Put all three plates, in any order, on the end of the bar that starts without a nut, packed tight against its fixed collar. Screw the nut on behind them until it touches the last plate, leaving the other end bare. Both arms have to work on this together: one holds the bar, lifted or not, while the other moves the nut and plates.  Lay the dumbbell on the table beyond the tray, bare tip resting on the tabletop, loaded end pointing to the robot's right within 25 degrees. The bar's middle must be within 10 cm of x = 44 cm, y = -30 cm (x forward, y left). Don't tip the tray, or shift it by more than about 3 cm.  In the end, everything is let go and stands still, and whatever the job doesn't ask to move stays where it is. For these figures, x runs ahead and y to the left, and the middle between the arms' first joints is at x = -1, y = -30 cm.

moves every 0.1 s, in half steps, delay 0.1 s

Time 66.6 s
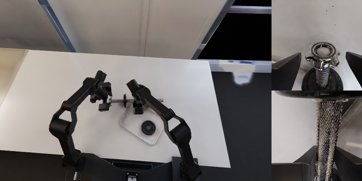C565 R504722335488596523504524403021 L463715332534594496499505600077

L500468500
L501470502
L501470502
L500474500
L500474500
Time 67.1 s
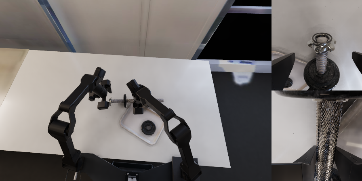C565 R504722335488596523504524403021 L463708332534594496499505600086

L500472500
L500468500
L500470500
L500472500
L500476500
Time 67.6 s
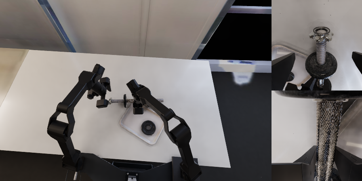C565 R504722335488596523504524403021 L464701332534594496499505600086

L500478500
L501480502
L500488500517542500500
L500496500532586500500
R500492500 L500502500536600502500
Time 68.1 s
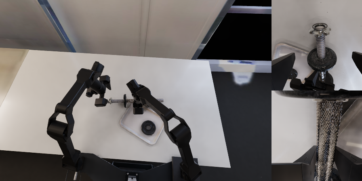C565 R504722335488596523504524403021 L463697333534594496526495596086

R500486500 L501500502532586500500
R500486500 L500500500524566500500
R497482502 L500500500523562501500
R496480505 L500500500522558500500
R499478506 L500500500520556501500
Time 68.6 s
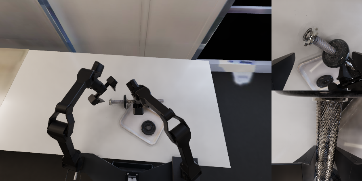C565 R505722334489597521505521402021 L463697333533594496573477564086

R497476507 L500500500517548500500
R496474508 L500498500517546500500
R496472508 L500500500517546500500
R495470511505500504490 L502502499517548500500
R497470509 L500502500517548500500
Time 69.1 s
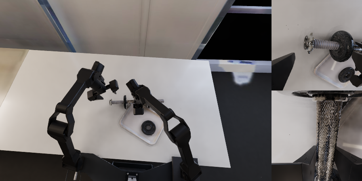C565 R505721333490598519505520402020 L463697334533594497592469524086

R494470509505500504490 L500500500513536501500
R494468512508500504490 L500500500513536501500
R494466512508500504490 L500500500514542500500
R492466510506502505490 L500500500517548500500
R494462512506502505490 L500500500517548500500
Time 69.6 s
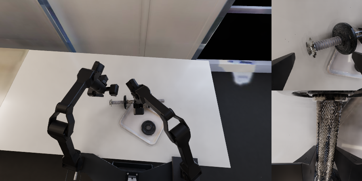C565 R505721333491598518506519402020 L463697334532595497593468485086

R494464509508500504490 L500500500514536500500
R494470509508500504490 L500500500523560501500
R494472512506500505490 L500502500532590500500
R495476511505500504490 L500500500539606500500
R492474510508500504490 L498500501540608501500
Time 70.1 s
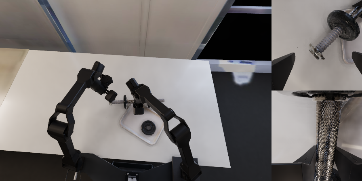C565 R505719333491598518506519402020 L464697334533594498568475431086

R494474512508502504490 L500500500539604500500
R496480508505502504490 L501500502539604500500
R498488504 L502500499523564501500
R498494501 L500500500507522500500
hold
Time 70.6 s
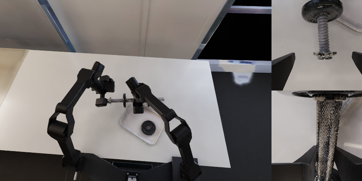C565 R505716334489597521505522402020 L464696334534594499501499400086

hold
hold
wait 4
R508496504500498500490
R530488511501492497490
R557472519503486493490
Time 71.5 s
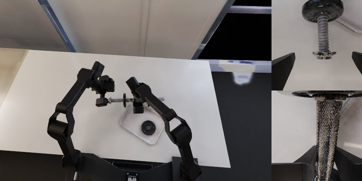C565 R505716334489597521506521402020 L464697334534594499502498400086

R582460523503480491490
R595454524504478488490
R597456520504476488490
R588462512502478489490
R571468507502482492490
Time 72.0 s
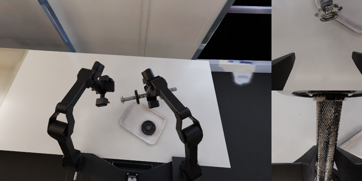C565 R526705340493597521525522406020 L464697334534594499502498400086

R543480502501488494490
R517492500
hold
hold
hold
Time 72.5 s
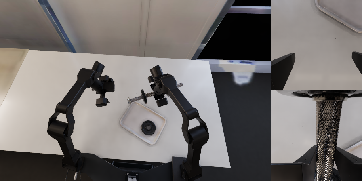C565 R534702341494598521532522408020 L464697334534594499502498400086

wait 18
R503498501498496501490
R513494501498490504490
R528488505496480505490
R542484505496472505490
R548478506498466508490
R548478503500464510490
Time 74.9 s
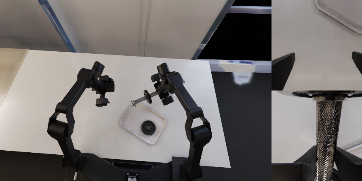C565 R540700342487598516544521413020 L464697334534594499502498400086

R543478502502468510490
R533480502501476509490
R519486499502484506490
R506494498501492504490
R499500498
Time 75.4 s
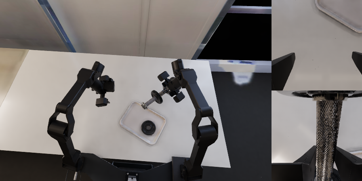C565 R549695342477596513560525424020 L464697334534594499502498400086

hold
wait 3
L503500501503502501500
L504504502507506500500
L507508507513512501500
L512512514519518499500
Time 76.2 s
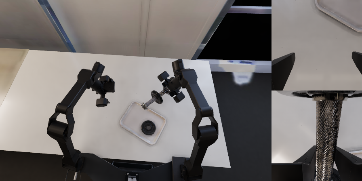C565 R549695342476596513560525424020 L465697334534594500500500400086

L517514517526524499500
L521514517532530500500
L525514519537534501500
L525514519540536501500
L527516518543538502500
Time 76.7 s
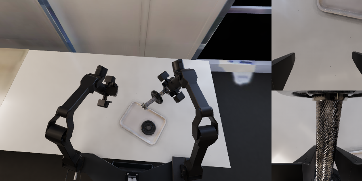C565 R549695342475596513560526424020 L470701338537592515476525406086

L530514516547540504500
L532508514551542506500
L532504512552542508500
L531502506552542508500
L530498501553540510500
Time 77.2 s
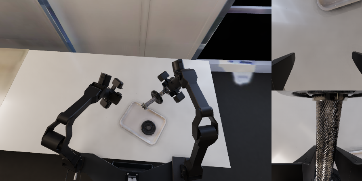C565 R549695342475596513560526424020 L477704341543582537445556438086

L528494498555536508500
L524492493554534511500
L522488487552532512500
L520486484550528512500
L515484483546524510500
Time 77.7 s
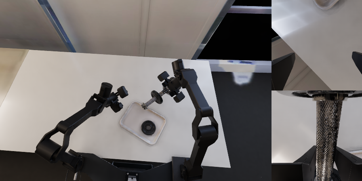C565 R549695342475596513560526424020 L484702339552565556427568488086

L512484482540520509500
L511482480537518508500
L507484483533514509500
L504486485526510506500
L504490488519508504500
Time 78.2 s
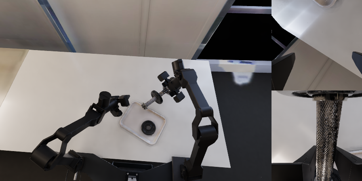C565 R549695342475596513560526424020 L487699335558549565424561522086

L500494493511504502500
L501496497
hold
hold
hold
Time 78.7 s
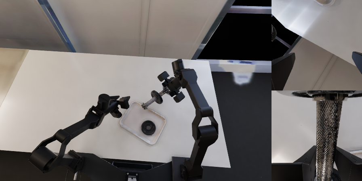C565 R549695342475596513560525424020 L487698334559545566424558529086

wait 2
L504498499503502501500
L515496494511506502500
L530488487522514504500
L543486478531518506500
L550478470539522504500
L553474461545522505500
L552470452547522504500
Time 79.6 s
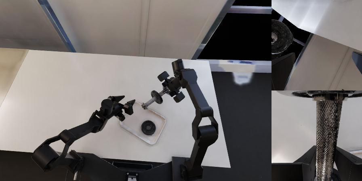C565 R549695342475596513560525424020 L497694329568531566428546552086

L550468446548522503500
L543468443547520501500
L536470443542516500500
L526474450536512499500
L519480460526510499500
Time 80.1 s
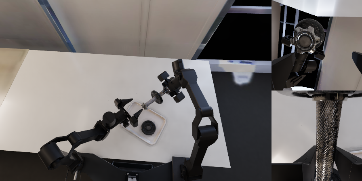C565 R549695342475596513560525424020 L508686316579506561439518577086

L508488477516506499500
L503496491507502500500
hold
hold
hold
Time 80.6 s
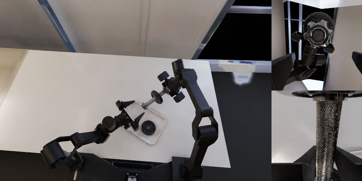C565 R549695342475596513560525424020 L510683312581499558442511581086

hold
L507510500500500500481
L514520500501500502481
L520522501502500503494
L521518502504500502507
L521520502
